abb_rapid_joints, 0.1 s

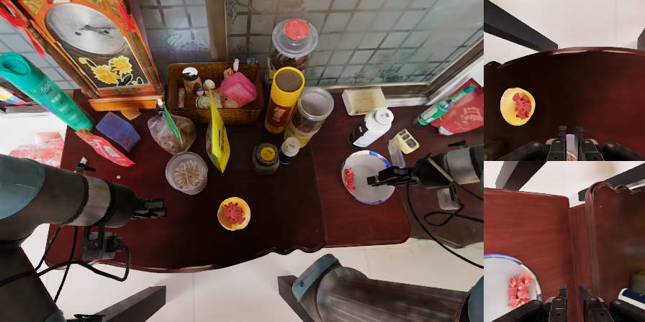R joints 34 -86 125 -102 -68 -55, 367 -477 286, 7 56 -83, 9 82 56, 17. L joints 39 -105 133 -133 -102 -53, 309 84 377, 0 -33 -95, 0 95 -33, 13. Camera 227 -82 939, 32 -5 -95, -7 -100 3
T_ROB_R: MoveAbsJ [34.2,-85.6,125.0,-102.4,-68.1,-54.6], vmax, fine, tool0;
T_ROB_R: g_MoveTo 17.4;
T_ROB_L: MoveAbsJ [38.6,-105.1,133.3,-133.4,-101.9,-53.1], vmax, fine, tool0;
T_ROB_L: g_MoveTo 12.9;

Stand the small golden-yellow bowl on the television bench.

T_ROB_R: MoveAbsJ [45.9,-100.0,135.7,-106.6,-68.0,-43.7], vmax, fine, tool0;
T_ROB_R: g_MoveTo 17.1;
T_ROB_L: g_MoveTo 12.7;
